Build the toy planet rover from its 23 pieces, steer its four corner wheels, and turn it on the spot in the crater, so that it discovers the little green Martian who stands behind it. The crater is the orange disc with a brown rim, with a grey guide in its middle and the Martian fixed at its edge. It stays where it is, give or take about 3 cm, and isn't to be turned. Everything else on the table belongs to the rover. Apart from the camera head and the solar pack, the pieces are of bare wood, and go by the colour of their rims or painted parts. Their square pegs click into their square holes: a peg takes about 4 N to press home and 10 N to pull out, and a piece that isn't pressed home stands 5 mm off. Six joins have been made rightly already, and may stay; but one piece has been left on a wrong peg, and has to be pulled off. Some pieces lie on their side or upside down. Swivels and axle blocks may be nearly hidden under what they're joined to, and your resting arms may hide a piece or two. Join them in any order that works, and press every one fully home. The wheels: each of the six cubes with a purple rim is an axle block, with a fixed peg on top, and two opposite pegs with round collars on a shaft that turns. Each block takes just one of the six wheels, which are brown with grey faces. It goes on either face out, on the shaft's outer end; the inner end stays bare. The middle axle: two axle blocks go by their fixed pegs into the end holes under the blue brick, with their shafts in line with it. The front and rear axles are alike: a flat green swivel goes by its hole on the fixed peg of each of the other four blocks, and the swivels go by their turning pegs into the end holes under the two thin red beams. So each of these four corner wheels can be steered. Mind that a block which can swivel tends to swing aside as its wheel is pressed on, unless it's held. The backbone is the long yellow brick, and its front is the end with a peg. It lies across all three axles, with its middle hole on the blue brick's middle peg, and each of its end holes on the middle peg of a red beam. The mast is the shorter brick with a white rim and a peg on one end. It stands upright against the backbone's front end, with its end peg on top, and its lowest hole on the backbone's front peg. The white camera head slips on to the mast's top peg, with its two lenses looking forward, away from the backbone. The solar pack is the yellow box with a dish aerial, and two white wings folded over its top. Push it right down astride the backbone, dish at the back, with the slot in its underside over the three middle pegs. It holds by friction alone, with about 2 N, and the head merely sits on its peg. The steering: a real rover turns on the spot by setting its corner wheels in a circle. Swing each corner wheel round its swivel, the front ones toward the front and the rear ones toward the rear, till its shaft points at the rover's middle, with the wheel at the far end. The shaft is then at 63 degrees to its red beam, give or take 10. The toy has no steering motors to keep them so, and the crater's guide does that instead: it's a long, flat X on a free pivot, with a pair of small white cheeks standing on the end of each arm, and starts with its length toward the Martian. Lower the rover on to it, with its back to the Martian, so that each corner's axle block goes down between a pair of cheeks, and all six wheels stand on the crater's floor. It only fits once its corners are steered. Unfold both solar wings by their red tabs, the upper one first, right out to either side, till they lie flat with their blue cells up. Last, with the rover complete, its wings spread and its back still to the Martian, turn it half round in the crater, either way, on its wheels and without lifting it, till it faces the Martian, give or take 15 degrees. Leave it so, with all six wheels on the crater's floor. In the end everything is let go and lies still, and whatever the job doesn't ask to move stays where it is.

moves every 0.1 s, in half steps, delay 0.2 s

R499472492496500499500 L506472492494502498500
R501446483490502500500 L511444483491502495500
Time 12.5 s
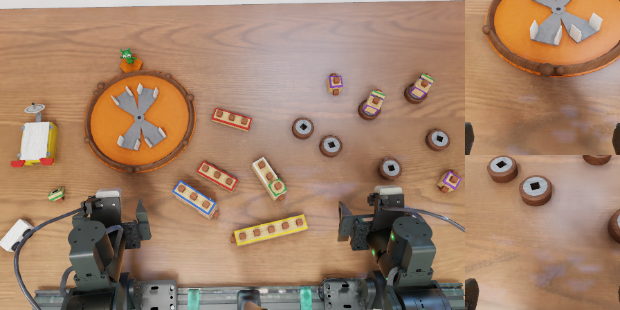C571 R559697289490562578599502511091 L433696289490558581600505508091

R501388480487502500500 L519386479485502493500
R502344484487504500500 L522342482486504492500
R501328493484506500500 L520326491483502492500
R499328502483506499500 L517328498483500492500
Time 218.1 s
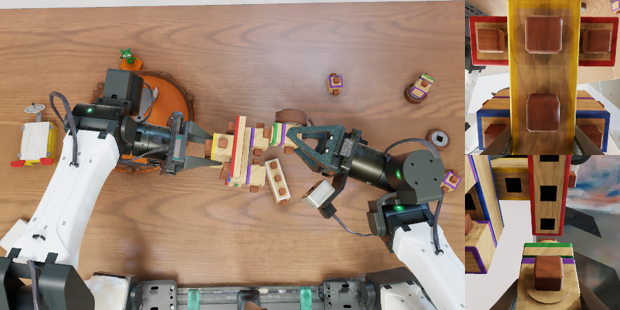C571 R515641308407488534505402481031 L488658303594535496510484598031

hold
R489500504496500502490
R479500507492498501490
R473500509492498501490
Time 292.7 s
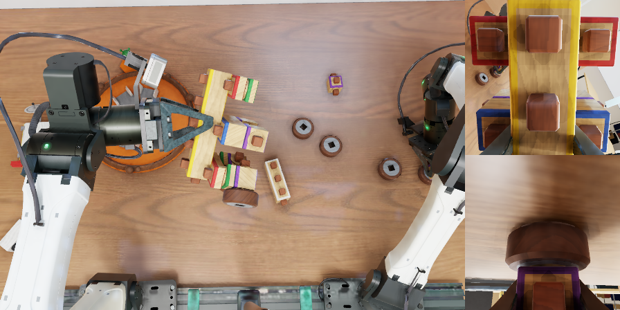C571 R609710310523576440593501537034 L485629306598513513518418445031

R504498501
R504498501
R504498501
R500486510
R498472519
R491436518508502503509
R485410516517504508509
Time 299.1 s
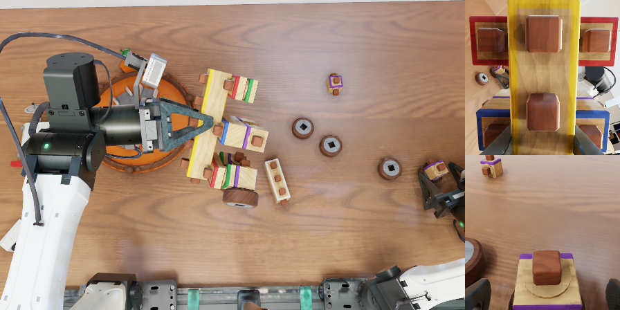C571 R608713312466527590594499535075 L485629306598513513518418445031

R500500500501500498460
R500500500501500498460
R500500500500500500464
R498500499500500500470
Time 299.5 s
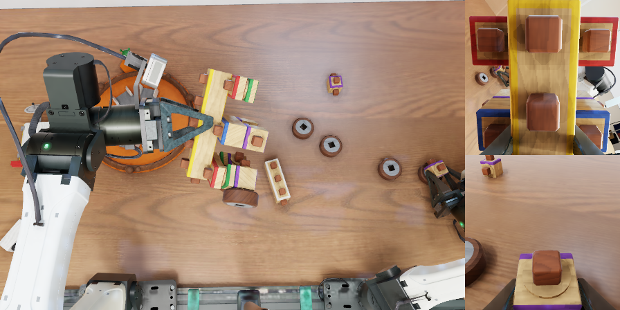C571 R608713312466527590594498535031 L485629306598513513518418445031

R498500499500500500470
R498500499500500500470
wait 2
R500490500 L502514504482498501490
R500480500 L504526508464496500490
R496456502 L506550512435492502490
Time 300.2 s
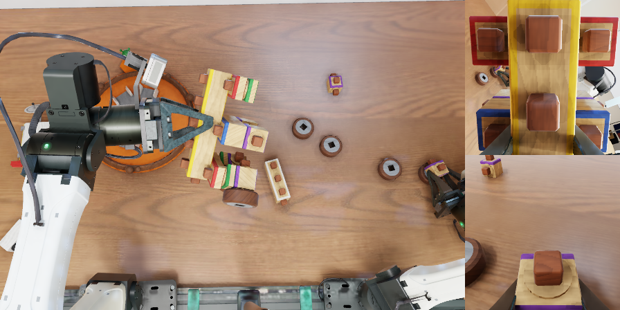C571 R608713312466527590594498535031 L485629306598513513518417447031

R492438507501498498490 L510566513412490502490
R461436523502486497490 L511578512397488505490
R433444539502478497490 L515584507390486507490
R392462552502466497490 L514584501389484509490
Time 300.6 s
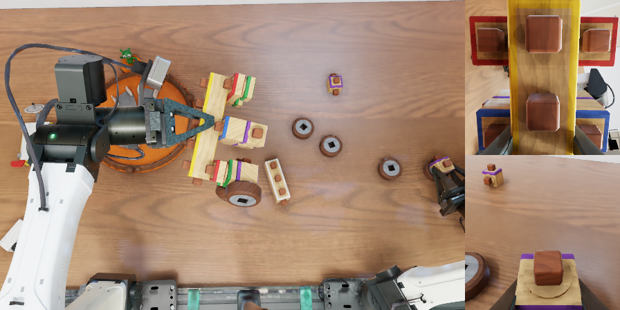C571 R607704314465527590593494537031 L485638308597519511521403484031

R364476556502460497490 L514580496390484510490
R342486545502456501490 L511582486386482512490
R336488533500456503490 L512584482385482513490
R335486515499458504490 L511578476388482513490
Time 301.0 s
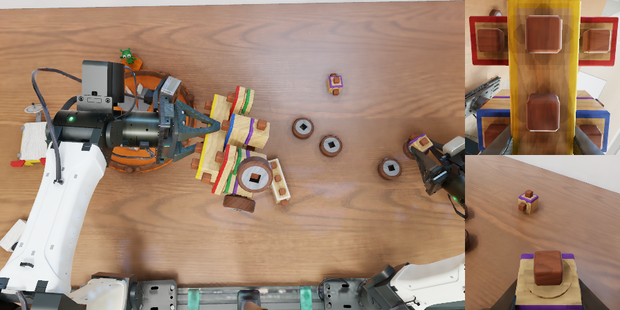C571 R587697325446526580579482558031 L487651308595530505525413542031

R337484503499458504490 L510576472389482514490
R339482485499458507490 L501562473408484514490
R340480473501460506490 L494550475423486513490
R344478455499460507490 L491530483451492507490
